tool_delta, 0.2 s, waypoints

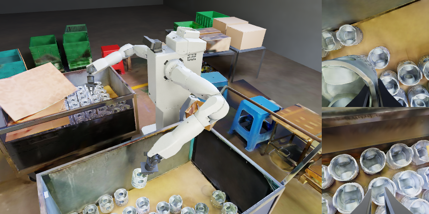R -614 955 1607, 8 79 -61, -95 -12 -28, 16. L -90 1083 849, -25 95 20, 95 20 22, 11. Base. Camera 1428, 0 56 83, 100 0 0

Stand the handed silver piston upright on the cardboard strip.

R532522509499502504501 L512456476506502496489 B500500500
